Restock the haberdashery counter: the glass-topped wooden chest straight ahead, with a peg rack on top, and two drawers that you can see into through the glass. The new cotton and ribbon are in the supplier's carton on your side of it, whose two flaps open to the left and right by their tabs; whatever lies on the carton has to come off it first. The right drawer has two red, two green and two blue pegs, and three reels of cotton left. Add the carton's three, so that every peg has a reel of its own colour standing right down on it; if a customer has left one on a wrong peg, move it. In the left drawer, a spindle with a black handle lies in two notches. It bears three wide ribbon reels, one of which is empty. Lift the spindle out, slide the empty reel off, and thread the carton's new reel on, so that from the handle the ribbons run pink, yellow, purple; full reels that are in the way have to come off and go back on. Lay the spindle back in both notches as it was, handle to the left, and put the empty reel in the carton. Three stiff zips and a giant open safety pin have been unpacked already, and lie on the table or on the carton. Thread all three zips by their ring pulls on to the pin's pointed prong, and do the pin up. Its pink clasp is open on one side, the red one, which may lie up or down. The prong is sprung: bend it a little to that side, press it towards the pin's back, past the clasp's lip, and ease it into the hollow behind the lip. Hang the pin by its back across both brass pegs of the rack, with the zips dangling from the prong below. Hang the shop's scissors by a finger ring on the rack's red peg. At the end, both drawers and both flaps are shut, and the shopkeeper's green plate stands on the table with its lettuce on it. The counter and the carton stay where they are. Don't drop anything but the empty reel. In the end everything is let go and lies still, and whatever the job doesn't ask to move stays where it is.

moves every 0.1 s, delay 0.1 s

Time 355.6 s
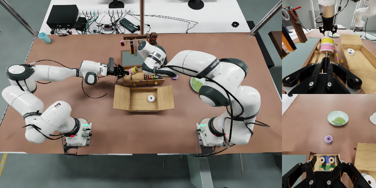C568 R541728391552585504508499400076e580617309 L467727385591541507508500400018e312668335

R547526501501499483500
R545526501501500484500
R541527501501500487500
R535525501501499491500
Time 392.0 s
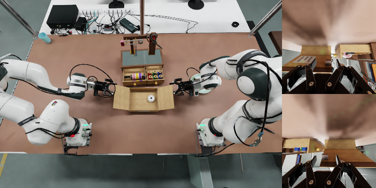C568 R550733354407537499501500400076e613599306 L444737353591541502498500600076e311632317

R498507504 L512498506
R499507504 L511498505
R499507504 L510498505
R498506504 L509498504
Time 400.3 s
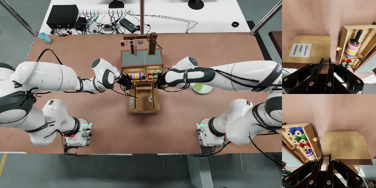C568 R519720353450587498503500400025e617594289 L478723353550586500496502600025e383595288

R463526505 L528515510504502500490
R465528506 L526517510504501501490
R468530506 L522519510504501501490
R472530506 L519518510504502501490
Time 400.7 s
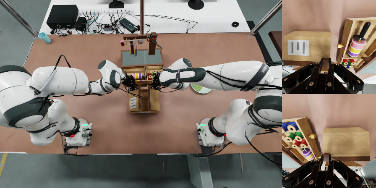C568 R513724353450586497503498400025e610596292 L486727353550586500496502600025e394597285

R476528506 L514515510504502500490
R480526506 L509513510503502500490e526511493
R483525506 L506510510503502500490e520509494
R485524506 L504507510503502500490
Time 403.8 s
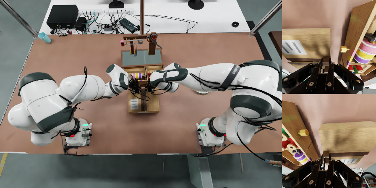C568 R503735353449586497503498400025e596602296 L492740353548588499498503600025e411605283

R506516511501502498490 L503483518505503498490
R506515511501502498490 L503483518505503498490
R506515511501502498490 L503483518505503498490
R506515511501502498490 L503483518505503498490
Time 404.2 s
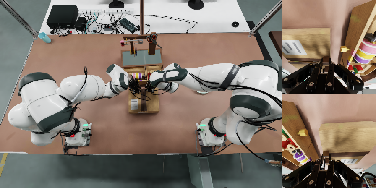C568 R503735353449586497503498400025e596602296 L492740353548588498499503600025e411605283

R506515511501502498490 L503483518505503498490
R506515511501502498490 L503483518505503498490
R506515511501502497490 L503483518505503498490
R506513510501502497490 L503482520505503498490
R505512510501502497490 L504481522505503498490
R504510510501502497490 L504480523505503498490
R504509510501502497490 L504479525505503498490
R503507509501502497490 L504477526505503498490
R502506509501502497490 L504476528505502498490
R502505508501502497490 L504476528505502498490
R502505508501502498490 L505476528505502497490
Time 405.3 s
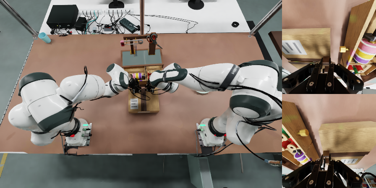C568 R503735353449586497502498400025e596602296 L492740353548588498499503600025e411605283

R502505507 L505476527505501497490
R502505506 L505476526505501497490
R502505506 L505476526505501497490
R502505506 L505476526505501497490
R502505506501501498520 L505476526505501497519
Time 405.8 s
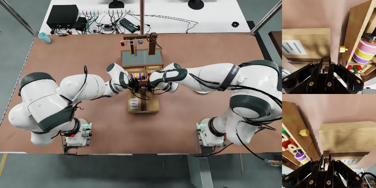C568 R503735353449586498502498400025e596602296 L492740354548588498500503600025e411605283

R502505506501501498520 L505476526505501497519
R502505505501501498520 L505476526505501497519
R501505503500500498513 L507475524505501497512
R504488496 L504459518504502496500
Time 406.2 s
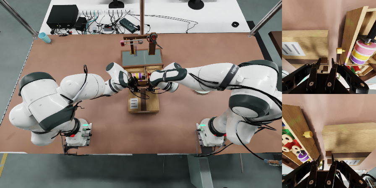C568 R505736357451587500500500400044e596602296 L490740357547588499500502600044e410605284

R508470493 L497445513504501496500
R512458491499498500500 L491439508502502498500
R517450488498496501500 L486439502501503498500
R518458484497490498526 L488454496500508501526
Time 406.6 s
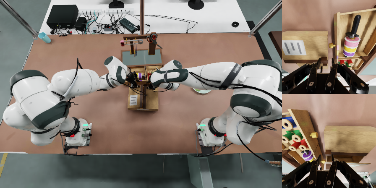C568 R506732360454589502500502400044e598601296 L488730362545589500504497600045e405602285

R518469483497484496526 L492469493499513504526
R516481485498480493526 L498482493500517508525
R513491488498478491514 L502490494500520511511
R509495491499478490500 L507493497502521512500
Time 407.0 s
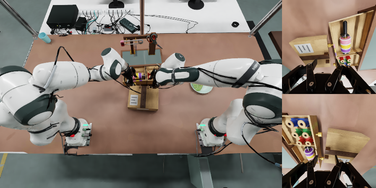C568 R511724359460591496515502401069e605598294 L482722363539592494519498598071e396598286

R505495495500478490500 L508496502504521513500e530512490
R504495499501477489500 L507499506506522513500e534514489
R503498501502477489500 L506501508508523513500
R503500503502476489500 L507501508509524513500
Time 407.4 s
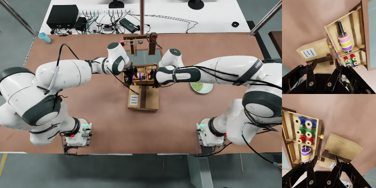C568 R514723359472596491536501407070e605598295 L481720363526596489540500592071e400600286

R503501503503476489500 L508500506510524513500
R504501503504475490500 L508498506510525512500
R504500503504475490500 L508497506510525511500
R504499502505474490500 L508496505511525510500
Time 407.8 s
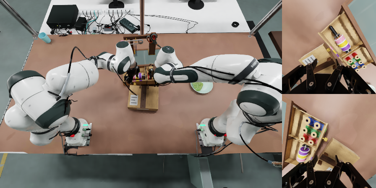C568 R517724361486599492555501417070e602599296 L480721365510599493561500579071e407603284

R504499501505474491500 L508496505511525510500
R503498500506474491500 L508496504512525509500
R503499499506475491500 L508496504512525508500
R503498499507475492500 L508496505513525507500e509505480
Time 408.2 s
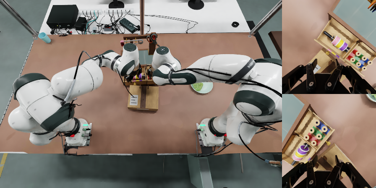C568 R519725364497600498573501432070e600600297 L479721367498600502578500562071e410605282

R504498499507475492500 L509496507514525506500e507504479
R504498500507474493500 L508496507515525505500
R504499501508474493500 L507498505515525504500
R505499501509475495500 L505499503515525503500
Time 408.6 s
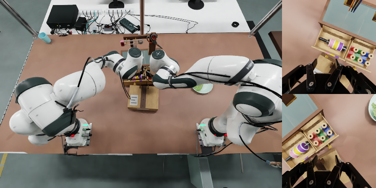C568 R520725366505600508587500451070e600600296 L480720370492598516591501542071e412606278

R506500500509475495500 L503500502514526502500
R508501498509475496500 L503500501513523501500
R509499497509474497500 L503500499510520500500
R510498496510474498500 L503499497507515499500
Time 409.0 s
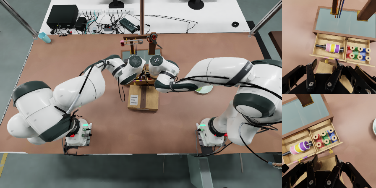C568 R521726370507597523597499475070e600600295 L479720374493594533598502517071e412605274

R511495495510474498500 L503498496505512498500
R513494493508477499500 L504498494502508498500
R513493493506480499500 L505498492501506497500
R512492492503485500500 L506498491500504497500
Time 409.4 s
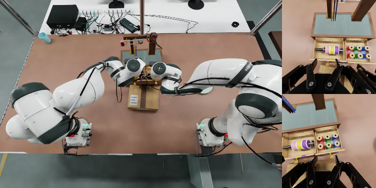C568 R522727372503594535600499495070e601599295 L478721376494592538599503510071e411605273

R512492493502488500500 L507498490500503497500
R511492495501491500500 L507498490499503497500
R510493494500493500500 L507498489499503497500
R508493492500495500500 L506498490499502497500
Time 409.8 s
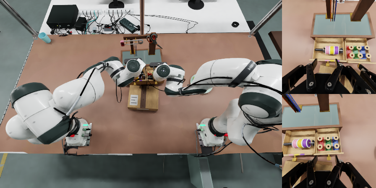C568 R524727373499592539600499504070e603598295 L479721375494592538600502509071e411605273

R506493491499496500500 L503498492499501497500
R506492491499497500500 L501499495
R505492491499497500500 L500499498
R505492491499497500500
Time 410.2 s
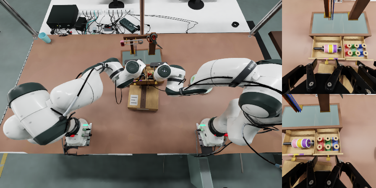C568 R525728374499592539600499506070e604598294 L480720373497593538600500507071e409604272

R505493491
R504494493
R503497495
R502499498
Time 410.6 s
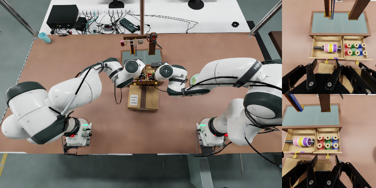C568 R526726372497592538600499508070e606597294 L480720373498593537600499507071e409603273

hold
R499502501
R499502502
R498502502
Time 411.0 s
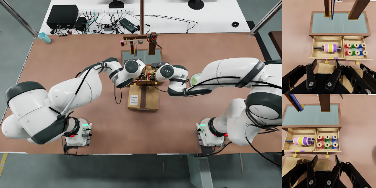C568 R527725371497592538600499509070e608597293 L480720373498593537600499507071e409603273

R498501502
R498501503
R498501503
R497501503
R497501503
R498501502
R498502502
R499502501
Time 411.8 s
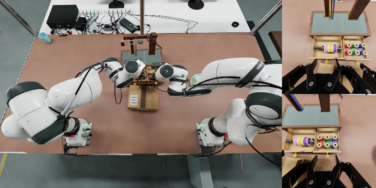C568 R527725371498592538600499509070e607597293 L480720373498593537600499507071e409603273

R499502501
hold
hold
hold
